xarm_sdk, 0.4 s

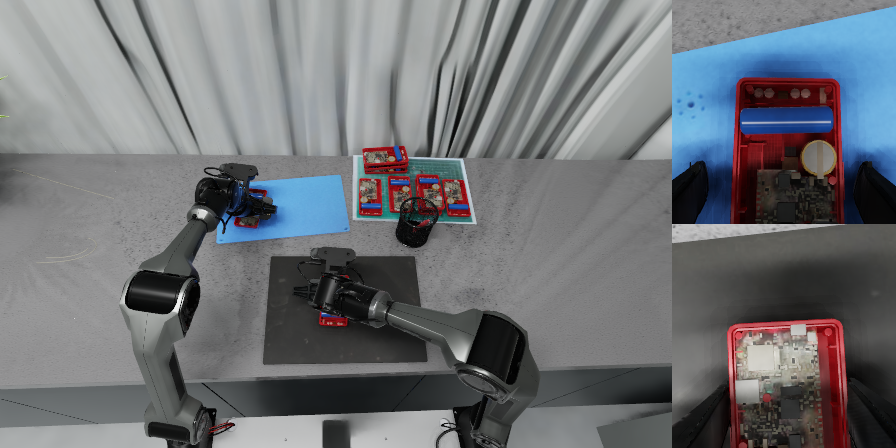R 258 1 17, 43 -3 -90, -8 -100 0, 60. L 495 219 18, 54 -6 -84, -13 -99 -1, 84. Camera -95 18 821, 56 -2 -83, -1 -100 2
right.set_servo_cartesian([258.0, 1.4, 16.7, 179.8, -25.3, -4.2])
right.set_gripper_position(511)
left.set_servo_cartesian([495.5, 219.2, 17.6, -179.5, -32.7, -7.6])
left.set_gripper_position(718)

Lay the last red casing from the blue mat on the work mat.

right.set_servo_cartesian([279.3, -28.9, 65.6, 181.0, -26.2, -4.5])
right.set_gripper_position(413)
left.set_servo_cartesian([495.8, 219.2, 17.0, -179.5, -32.8, -7.6])
left.set_gripper_position(720)
